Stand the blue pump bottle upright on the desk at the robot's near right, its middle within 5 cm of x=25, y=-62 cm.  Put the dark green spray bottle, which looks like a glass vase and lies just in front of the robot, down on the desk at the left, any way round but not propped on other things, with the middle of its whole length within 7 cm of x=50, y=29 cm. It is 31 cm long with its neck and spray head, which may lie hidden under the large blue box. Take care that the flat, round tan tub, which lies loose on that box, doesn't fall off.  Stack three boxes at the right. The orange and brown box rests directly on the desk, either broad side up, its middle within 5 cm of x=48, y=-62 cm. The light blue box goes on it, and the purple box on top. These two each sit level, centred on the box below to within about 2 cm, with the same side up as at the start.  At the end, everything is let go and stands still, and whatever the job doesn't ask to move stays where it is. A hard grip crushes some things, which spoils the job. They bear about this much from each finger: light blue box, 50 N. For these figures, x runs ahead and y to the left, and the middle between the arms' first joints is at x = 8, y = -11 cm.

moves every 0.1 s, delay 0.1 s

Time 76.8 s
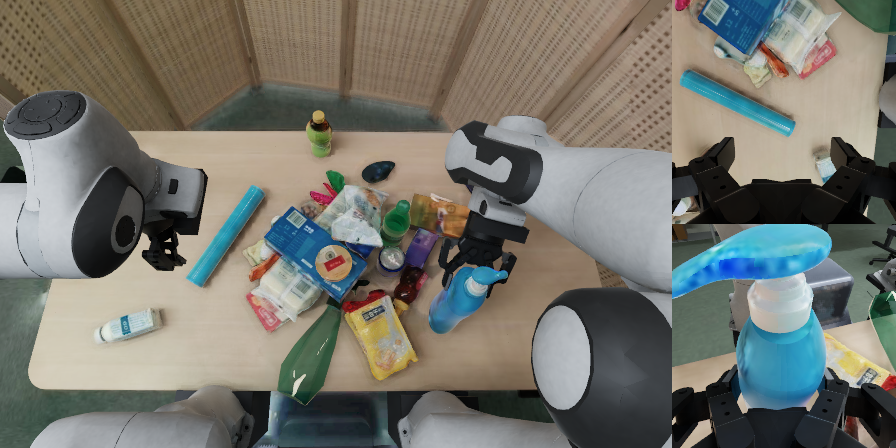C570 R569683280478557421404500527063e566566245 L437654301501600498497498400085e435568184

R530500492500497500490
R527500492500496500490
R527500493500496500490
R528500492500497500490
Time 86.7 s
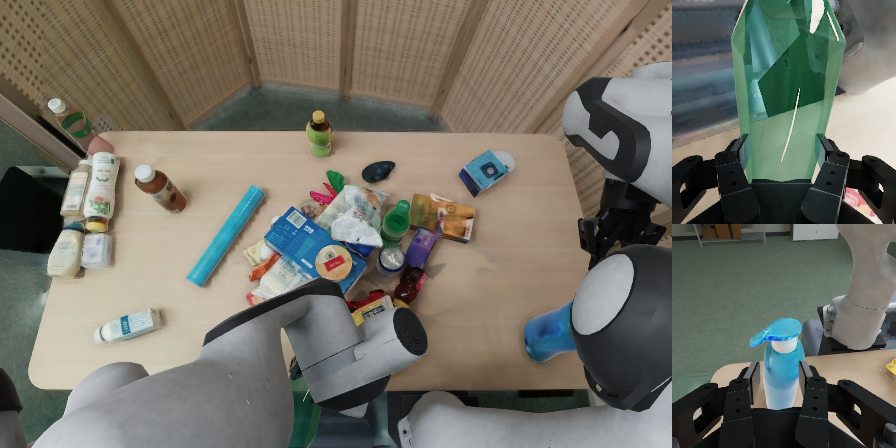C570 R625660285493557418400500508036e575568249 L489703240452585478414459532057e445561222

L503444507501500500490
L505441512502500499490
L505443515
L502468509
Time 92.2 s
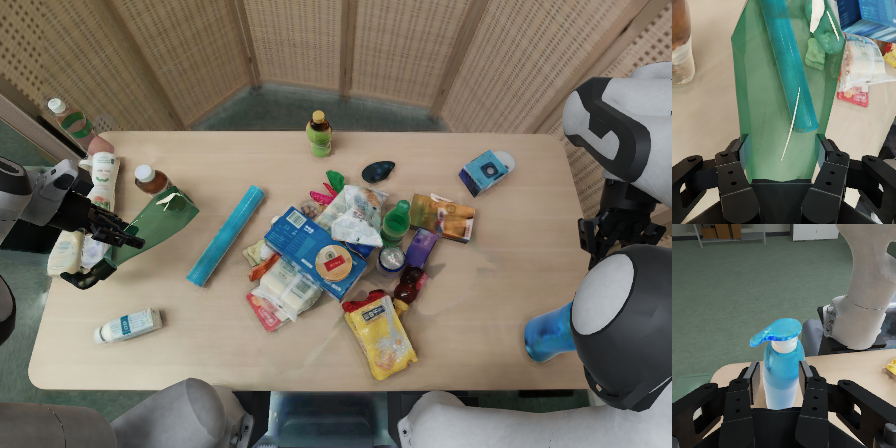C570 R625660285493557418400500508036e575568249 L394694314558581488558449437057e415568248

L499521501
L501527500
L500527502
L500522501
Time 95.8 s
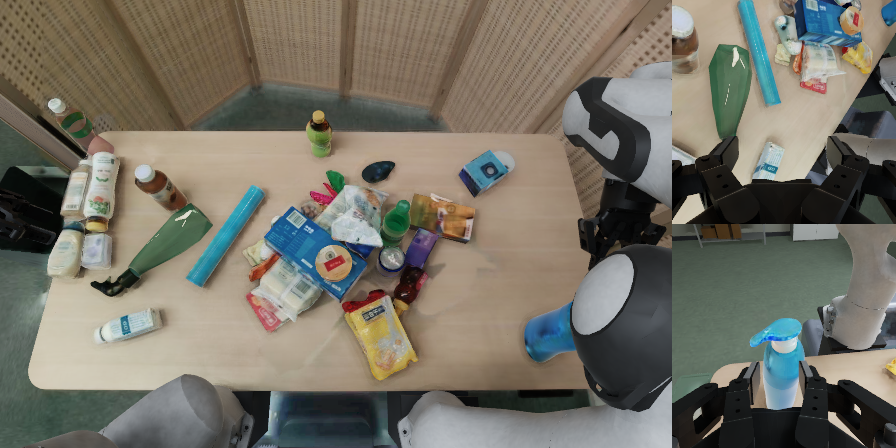C570 R625660285493557418400500508036e575568249 L379652304557581489558450436079e422562232

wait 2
R498503503501499501500e499500500
R491511511504495505500e498500501
R481522523509491511500e497501503
R470532533512488515500e495501505
R461539540515485519500e493502507
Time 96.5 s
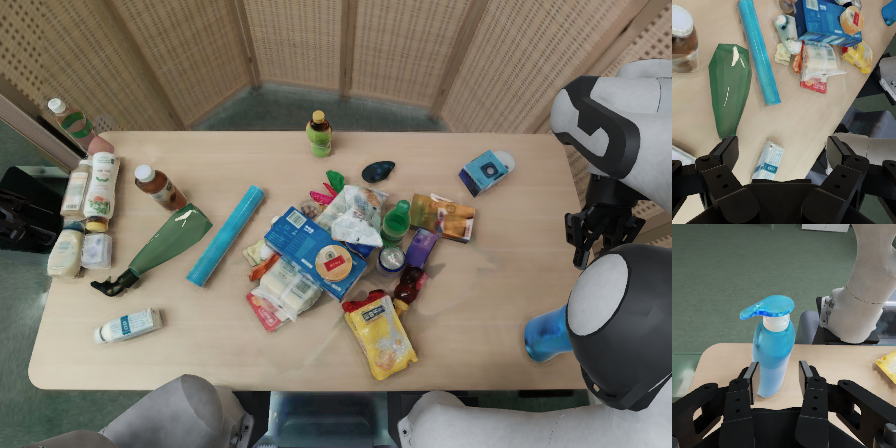C570 R619666292494563423401488498036e575569250 L379652304557581488558450436079e422562232

R453543546518482522500e492502508
R444543550520480523500e490502507
R438541551522479523500e490502507
R435538550523479522500e489502507
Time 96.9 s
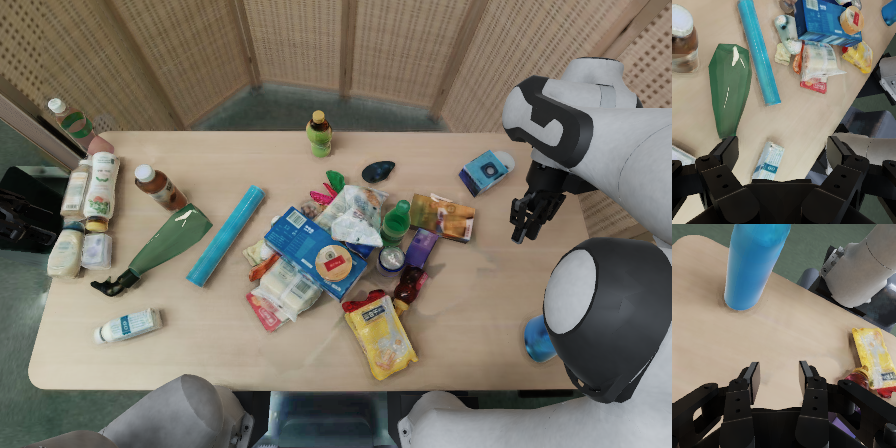C570 R598683312490580440415462464036e571570254 L379652304557581488558450436079e422562232

R433536548523480521500e489503507
R434531544522480519500e489503508
R438526540522481516500e489503508
R444521535521483513500e489502506
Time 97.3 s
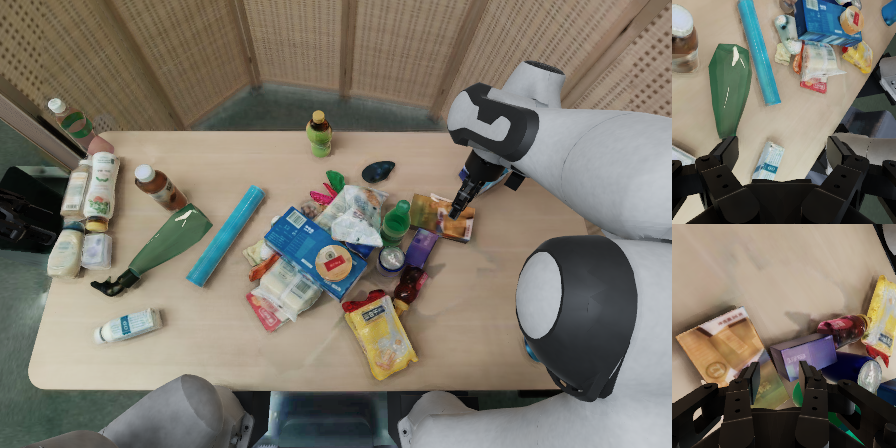C570 R570697332479591464444459428036e567571257 L379652304557581488558450436079e422562232

R451517528519486511500e490502504
R460514522516488508500e491502505
R469512517513490506500e492502504
R478507512510493504500e494501502
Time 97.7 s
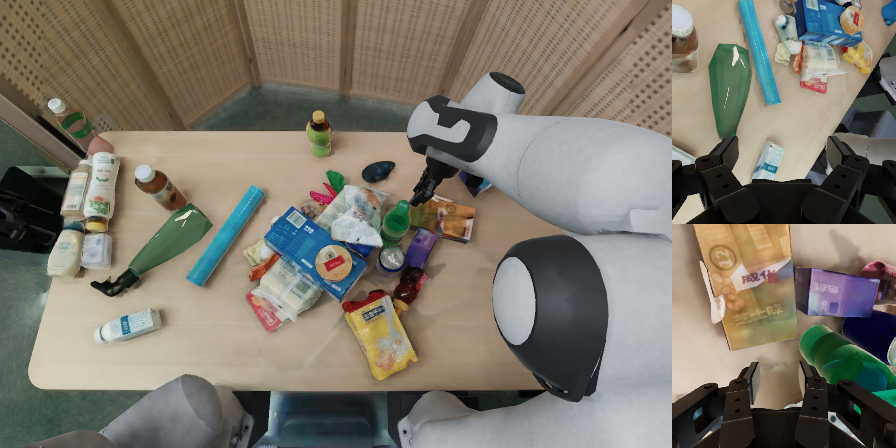C570 R551703344471594483466473410036e563572259 L379652304557581488558450436079e422562232

R488504507506496502500e497500501
R497502502e499500499
hold
hold
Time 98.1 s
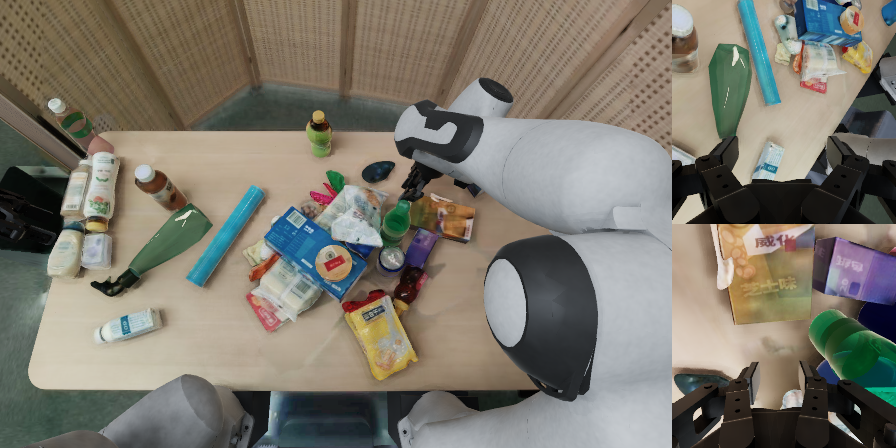C570 R546705347469594488471479407036e561573260 L379652304557581488558450436079e422562232

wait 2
R501502499500500500490
R500505498500500500490
R500506499500500500493
R499507499
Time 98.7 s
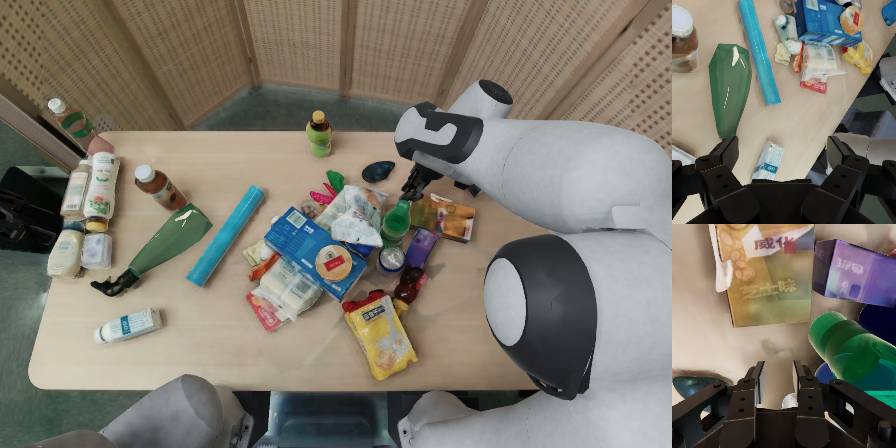C570 R546706346470594488471479407026e561573261 L379652304557581488558450436079e422562232

R499512500
R499518500
R499515500
R499512501
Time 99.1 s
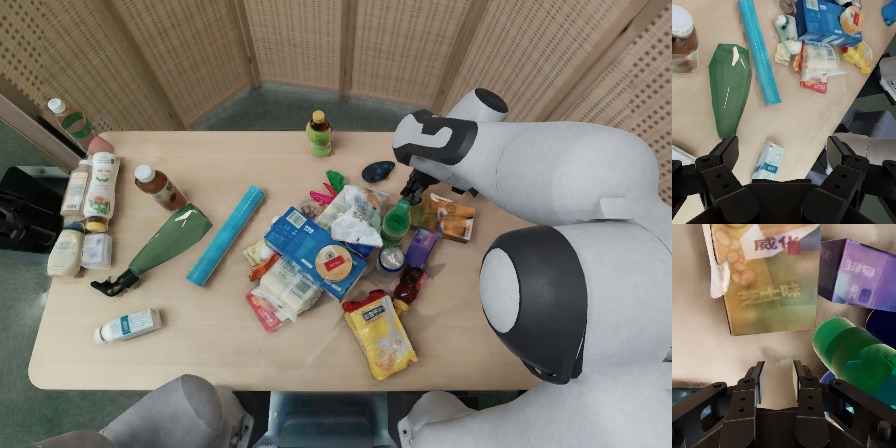C570 R546712346470595488471479407026e562575263 L379652304557581488558450436079e422562232

R499508502
R499512501
R499509501
R499506501
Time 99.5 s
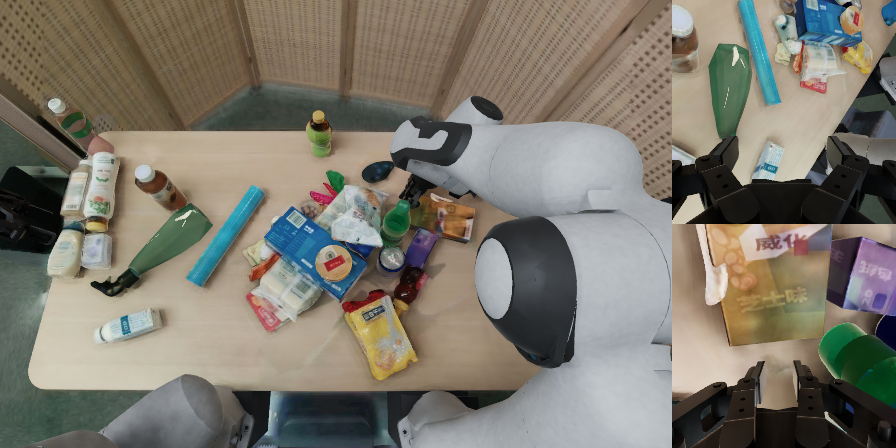C570 R546716346470595488471479407026e562577266 L379652304557581488558450436079e422562232

R499504501
R500507501
R500508501
R499507501
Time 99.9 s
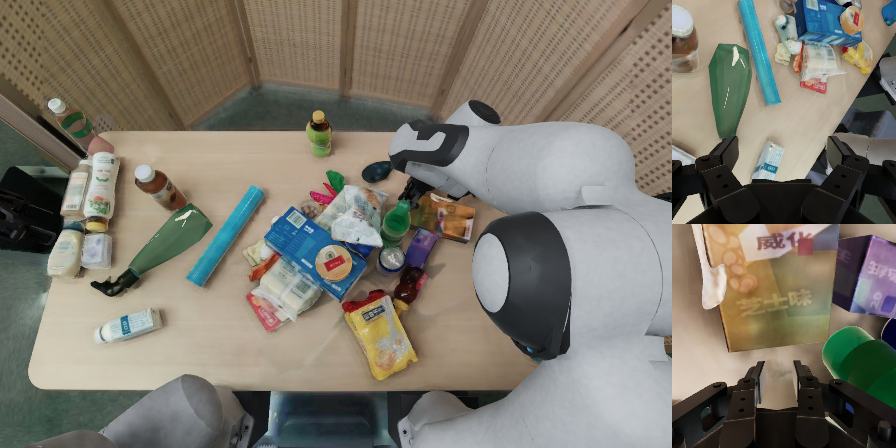C570 R546719346470595488471479407026e562578267 L379652304557581488558450436079e422562232

R499506501
R499503501
hold
hold
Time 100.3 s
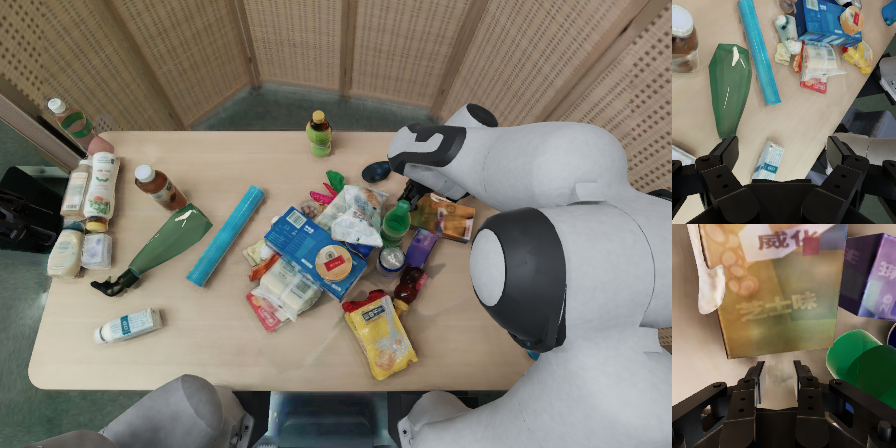C570 R546721346470595488471479407026e562579269 L379652304557581488558450436079e422562232

hold
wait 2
R507500498
R515500497
R524500493
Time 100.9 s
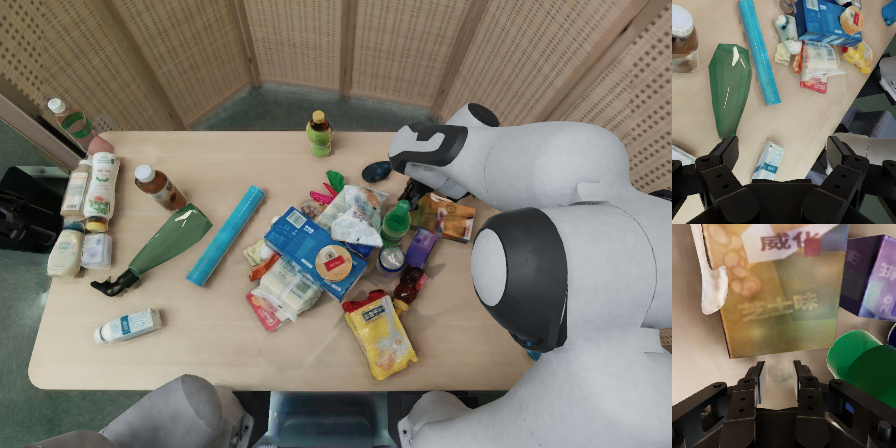C570 R548720346470594488471479407026e562579268 L379652304557581488558450436079e422562232

R527499491
R527500490501500498500
R527501491501500497500
R527501491502499495500
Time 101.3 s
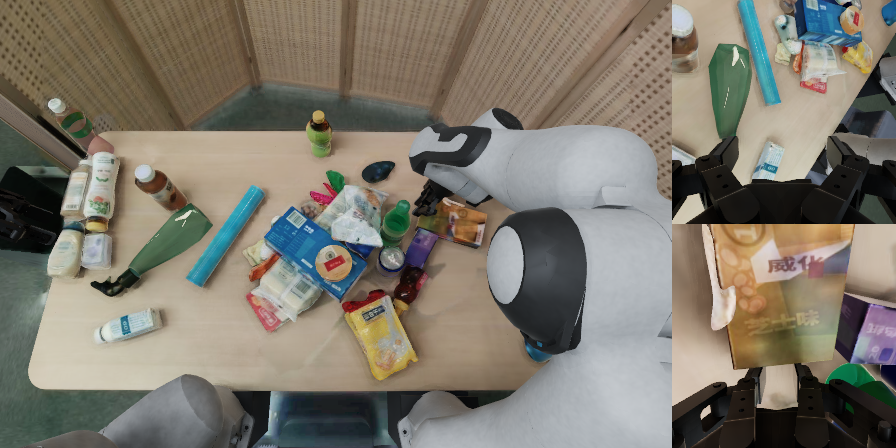C570 R558720343470595489471480407026e565578267 L379652304557581488558450436079e422562232

R528501490502499494500
R528500490503500494500
R528501489502500494500
R528501490502499494500
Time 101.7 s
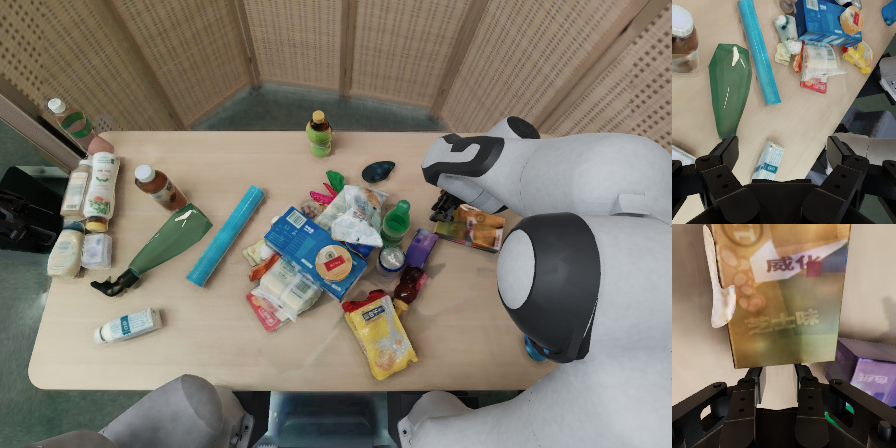C570 R570720339477597492470485406026e567576264 L379652304557581488558450436079e422562232

R528501491502499493500
R528500491502500493500
R528500490502500494500
R528500490502500494500
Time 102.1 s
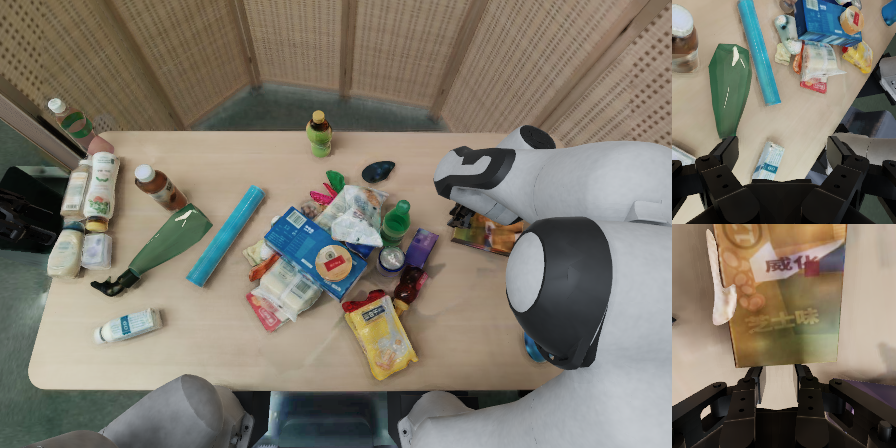C570 R581721335485599494469490405026e568574262 L379652304557581488558450436079e422562232

R528501491503499494500
R528501490502499493500
R527501490502500494500
R527500490502501494500
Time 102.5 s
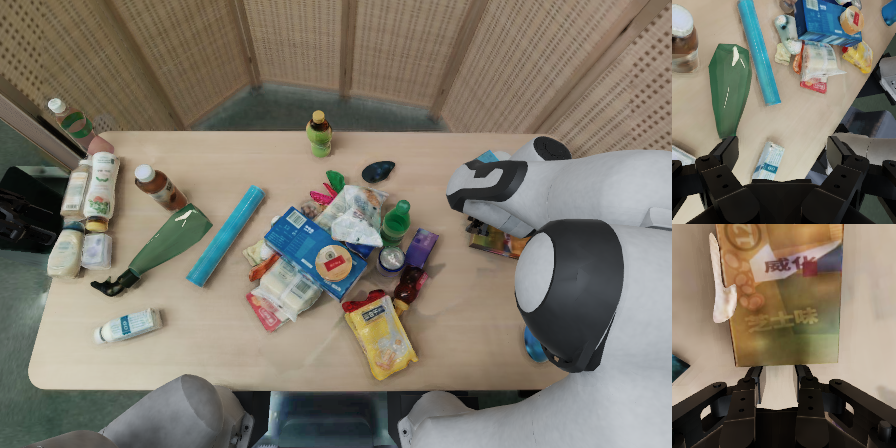C570 R592721332493600497469496405026e569573260 L379652304557581488558450436079e422562232

R527500491502500494500
R513495495501500496500
R497491501
R489476504
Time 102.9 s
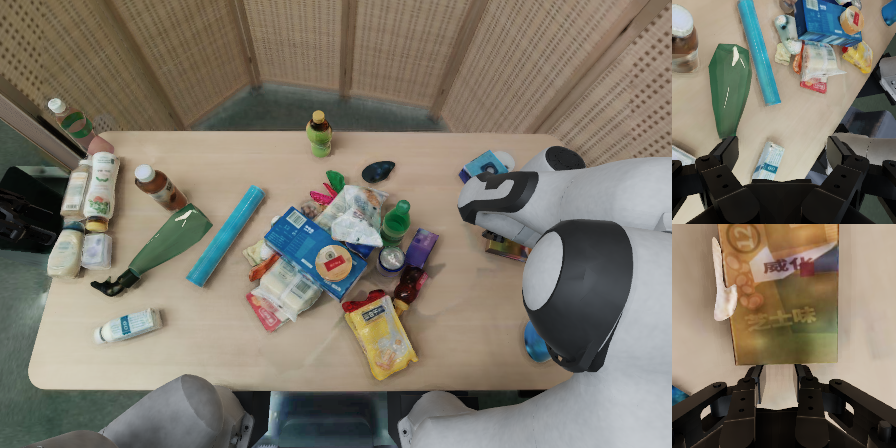C570 R600720329499600500468500405026e570572258 L379652304557581488558450436079e422562232

R493466501
R500462498500500499540
R499465498500500499540
R497470499499500499540
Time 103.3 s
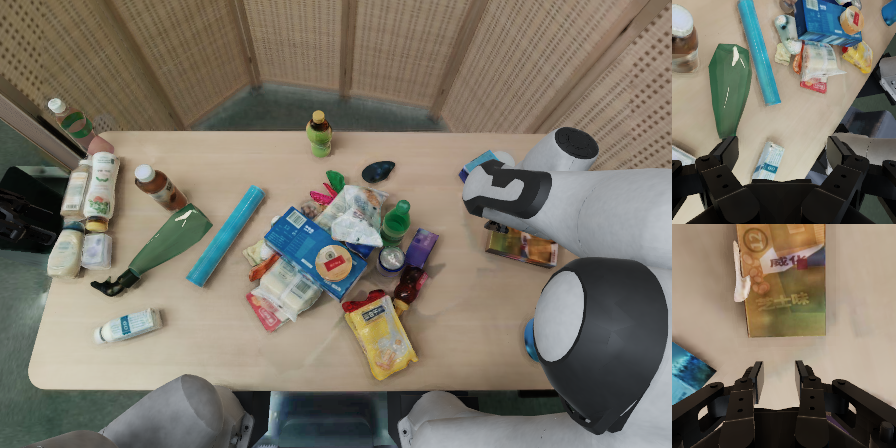C570 R598707330499600500469500405034e568567248 L379652304557581488558450436079e422562232

R498469499499500500540
R501480500500500500537
R501493499500500500528
R500505499499499499519
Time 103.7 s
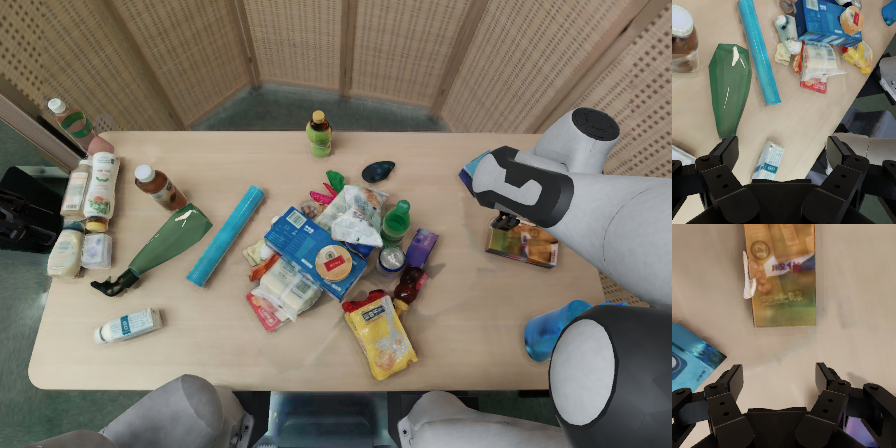C570 R597696330499600500468500405070e567564240 L379652304557581488558450436079e422562232

R500503501500500499510
hold
hold
hold
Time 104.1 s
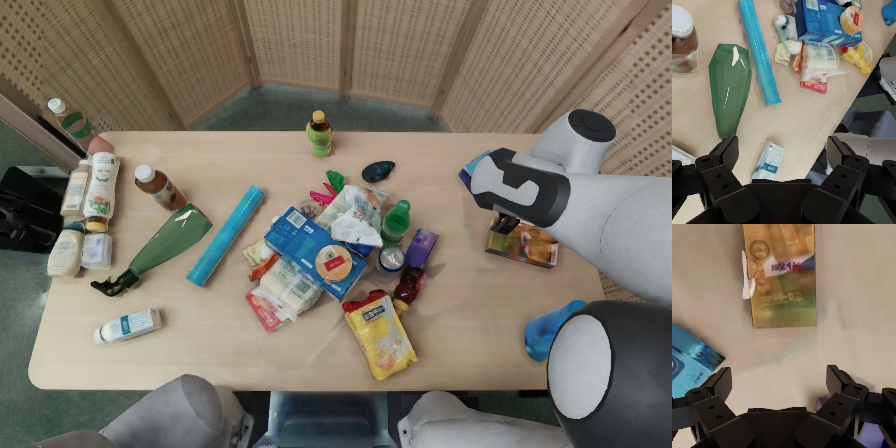C570 R597697330500600500468500405084e567564241 L379652304557581488558450436079e422562232

hold
R501501502500498499500e500501503
R504502510500493499500e501503509
R507503522500487499500e502507520
R510506533499482499500e504512530
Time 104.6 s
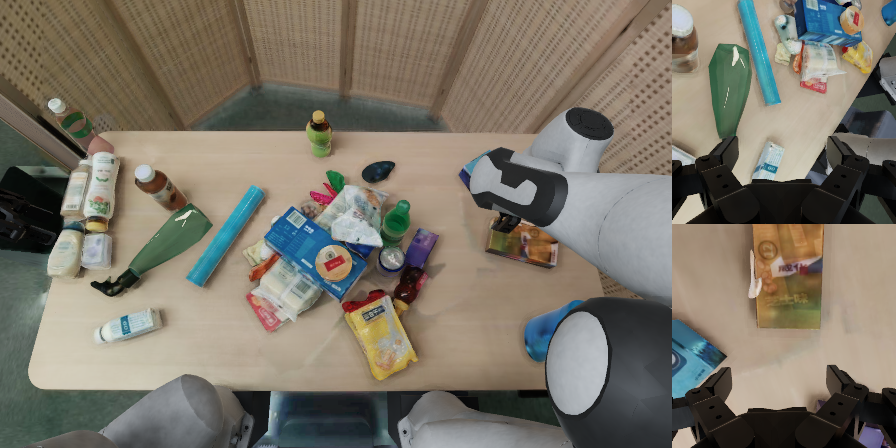C570 R598697332501600500476500403084e567565243 L379652304557581488558450436079e422562232

R509509539498477499500e506516535
R508512543498474499500e508519537
R508514545499473500500e510522537
R506516544499473501500e512524536
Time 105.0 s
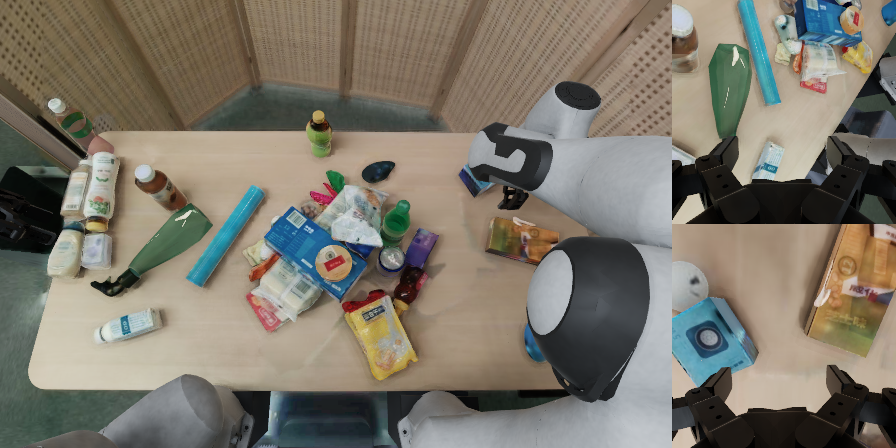C570 R601701348504600499511499401084e569571256 L379652304557581488558450436079e422562232

R504517541499475502500e513525532
R502517536500477503500e513524528
R502515530500480503500e512522523
R501512522500486502500e510517516
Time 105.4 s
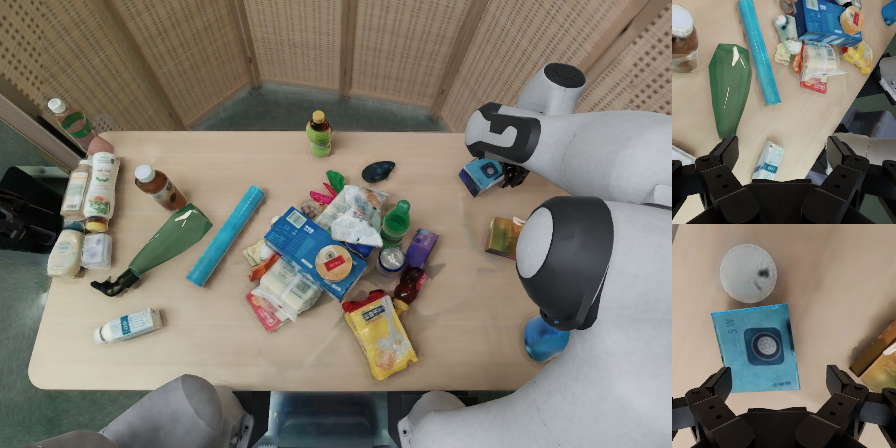C570 R603708364502600499546499411084e574580269 L379652304557581488558450436079e422562232

R500506514500492502500e506511510
R499502506500497501500e503504503
hold
hold
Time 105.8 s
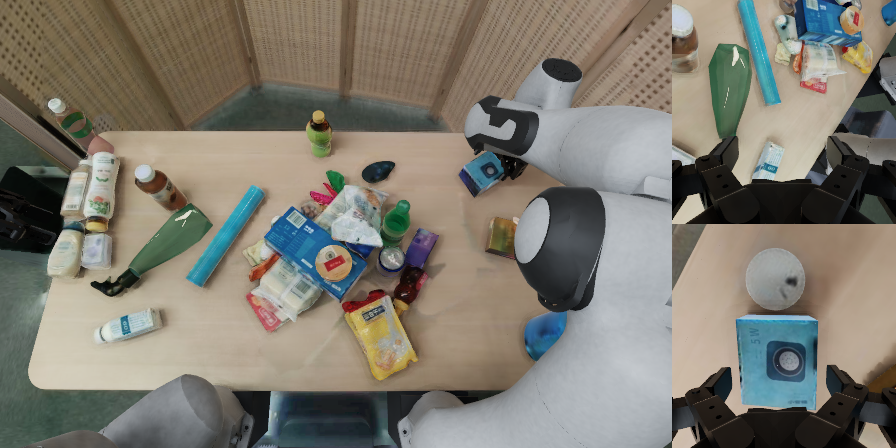C570 R603711369500600500555499417084e576585272 L379652304557581488558450436079e422562232

hold
hold
R500509500
R499517501
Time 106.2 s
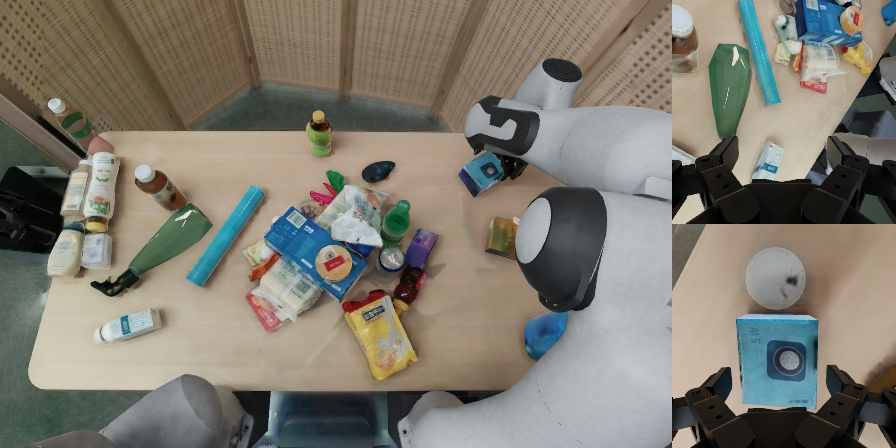C570 R603711368500600499555500417084e576585273 L379652304557581488558450436079e422562232

R499522501
R500519502
R501515502
R501515502
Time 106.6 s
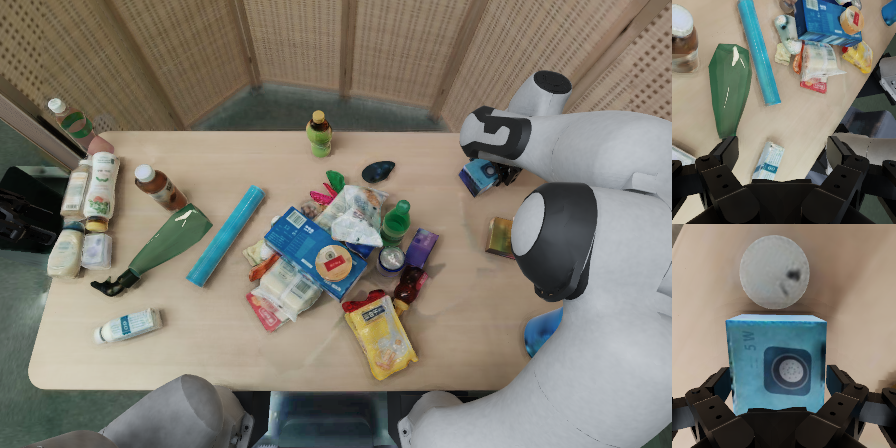C570 R603718368500600499555500417084e577588276 L379652304557581488558450436079e422562232

R501511501500500500466
R500505501501500500466
R500498501501500500470
R500499500500500500478
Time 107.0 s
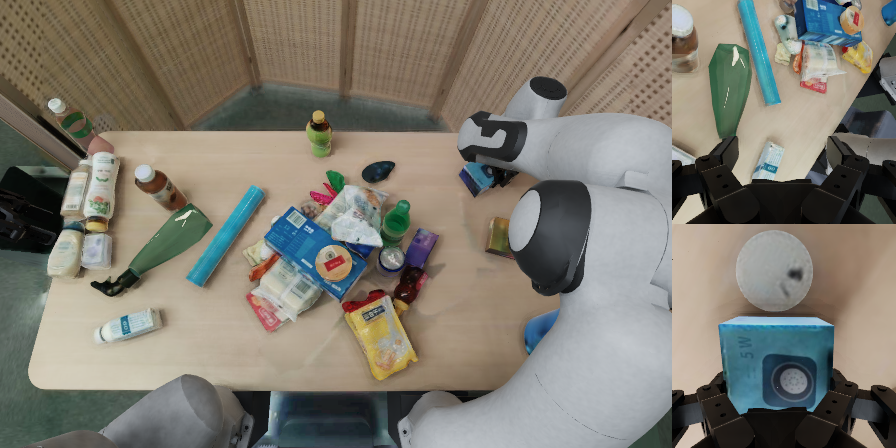C570 R603722369500600500555500416072e577590277 L379652304557581488558450436079e422562232

R500489499500500500480
R500478500500500500481
R500462500500500500481
R500455499
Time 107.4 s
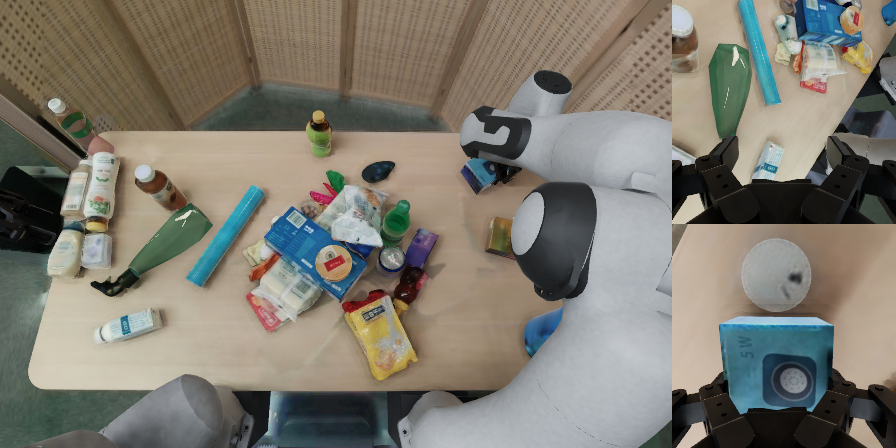C570 R603716369500600500555500416070e577588275 L379652304557581488558450436079e422562232

R500472499
R499493498
R499508499
R500505501
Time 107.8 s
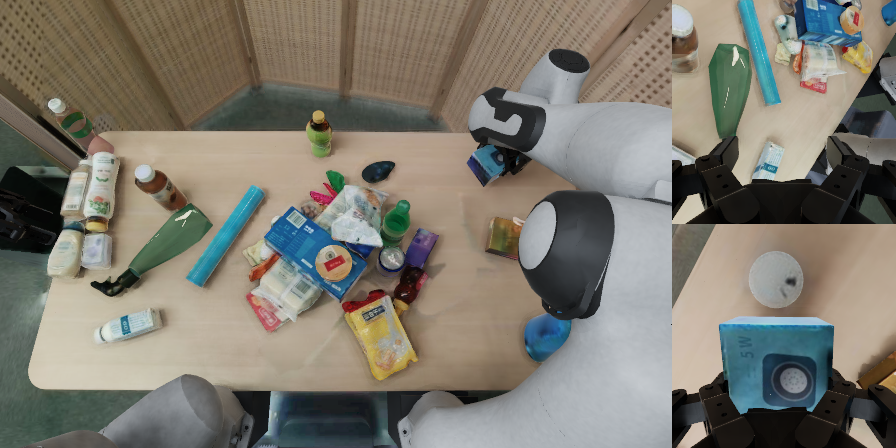C570 R603707368500600499555499416070e576583271 L379652304557581488558450436079e422562232

R500497502
R500497501
hold
hold
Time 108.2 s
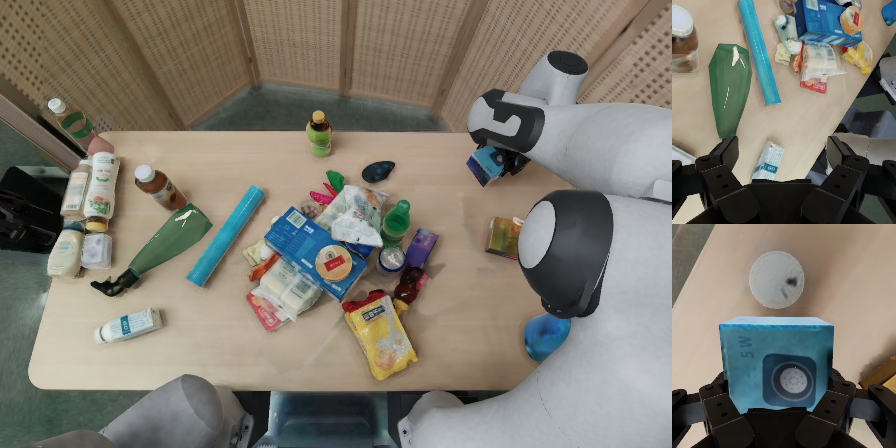C570 R603707369500600499555500416070e576583271 L379652304557581488558450436079e422562232

hold
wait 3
R504500494500504500490e501497497
R516499478500513500490e504490488
R530498454500523500490e507481475
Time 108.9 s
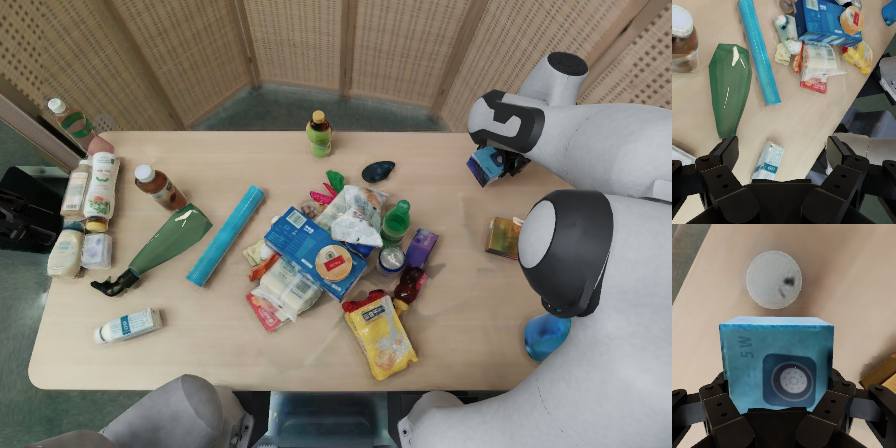C570 R604707367500600499550500414070e576582269 L379652304557581488558450436079e422562232

R538498433500531500490e508473463
R534499422501536499490e505471457
R526501421501537499490e501474457
R518501426501533499490e497478460
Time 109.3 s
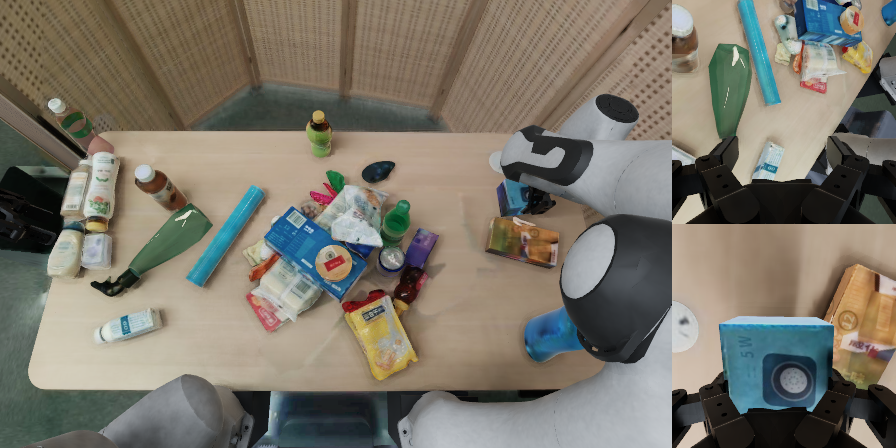C570 R619707340500600499504499400070e579573257 L379652304557581488558450436079e422562232

R511501439500526500490e496484468
R504501463500516500490e496491480
R499500487500506500490e498497493
hold
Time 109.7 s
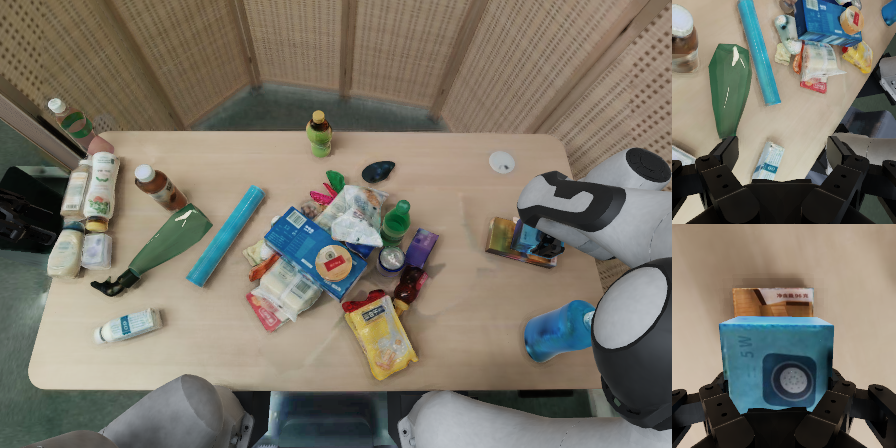C570 R623707319500600500472500404070e578567245 L379652304557581488558450436079e422562232

R500499502
hold
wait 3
R500509500
R500518500
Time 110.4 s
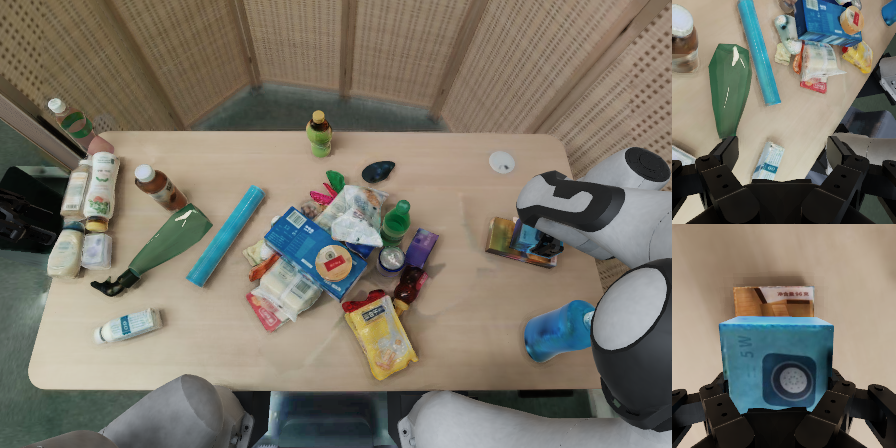C570 R623708319500600500472500404070e578568246 L379652304557581488558450436079e422562232

R501519500
R501512501
R501501501501500500515
R500499501500500500515
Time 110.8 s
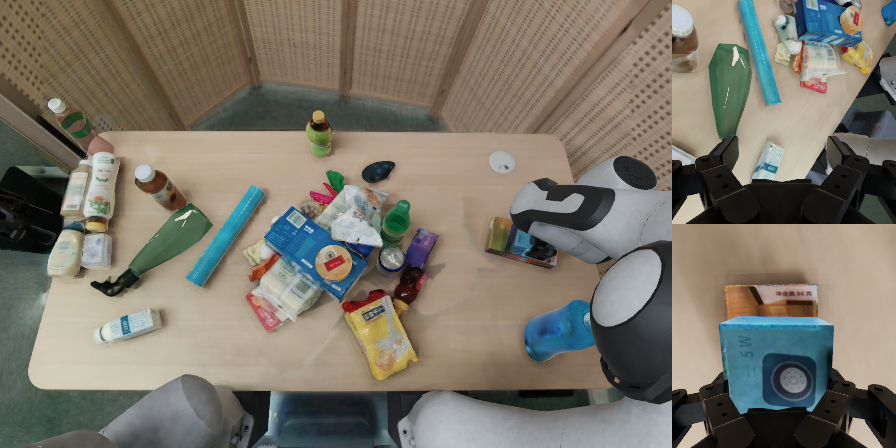C570 R623714319500600500471499404070e580570249 L379652304557581488558450436079e422562232

R499500500500500500515
R499500500500500500507
R499489500
R499478500
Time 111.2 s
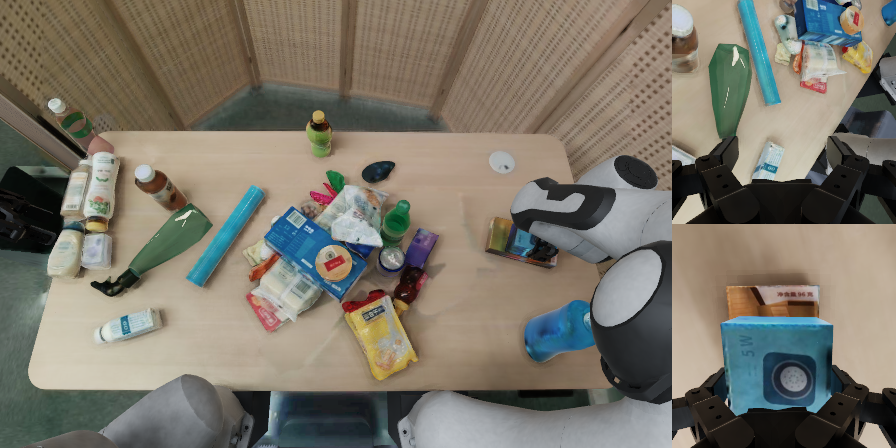C570 R623713319500600500471500404085e579569248 L379652304557581488558450436079e422562232

R499464499
R498460498
R498465498500500500477
R499470499500500500477
